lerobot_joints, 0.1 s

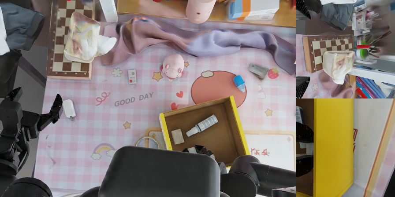R joints -11 -53 79 -124 103 -20 62, 145 -124 54, 30 9 -95, -31 95 -1, 24. L joints 53 24 20 -133 27 23 -6, 301 338 201, 81 -12 -58, -14 -99 1, 105. Camera 118 18 1263, 16 1 -99, 4 -100 0
{"right_j1.pos": -10.8, "right_j2.pos": -53.3, "right_j3.pos": 79.3, "right_j4.pos": -123.8, "right_j5.pos": 102.9, "right_j6.pos": -20.1, "right_j7.pos": 62.3, "right_grip.pos": 23, "left_j1.pos": 53.3, "left_j2.pos": 23.5, "left_j3.pos": 20.1, "left_j4.pos": -133.0, "left_j5.pos": 26.8, "left_j6.pos": 23.2, "left_j7.pos": -6.3, "left_grip.pos": 100}

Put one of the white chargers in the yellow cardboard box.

{"right_j1.pos": -10.5, "right_j2.pos": -52.5, "right_j3.pos": 79.7, "right_j4.pos": -121.9, "right_j5.pos": 103.7, "right_j6.pos": -19.7, "right_j7.pos": 61.1, "right_grip.pos": 12, "left_j1.pos": 53.3, "left_j2.pos": 23.5, "left_j3.pos": 20.1, "left_j4.pos": -133.0, "left_j5.pos": 26.8, "left_j6.pos": 23.2, "left_j7.pos": -6.3, "left_grip.pos": 100}
